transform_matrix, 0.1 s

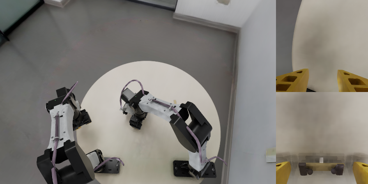R 239 40 19, -1 -2 -100, 93 -37 0, 77. L 178 323 85, -1 -1 -100, 51 -86 0, 34. Camera -22 43 835, 46 2 -89, 4 -100 0
right matrix: 0.365 0.931 -0.009 0.239 0.931 -0.365 -0.022 0.040 -0.024 -0.001 -1.000 0.019; gripper: 0.077
left matrix: 0.857 0.515 -0.011 0.178 0.515 -0.857 -0.007 0.323 -0.013 0.001 -1.000 0.085; gripper: 0.034

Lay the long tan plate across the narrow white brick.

right matrix: 0.365 0.930 0.041 0.249 0.930 -0.366 0.036 0.050 0.048 0.025 -0.999 0.047; gripper: 0.078
left matrix: 0.857 0.515 -0.011 0.178 0.515 -0.857 -0.007 0.323 -0.013 0.000 -1.000 0.085
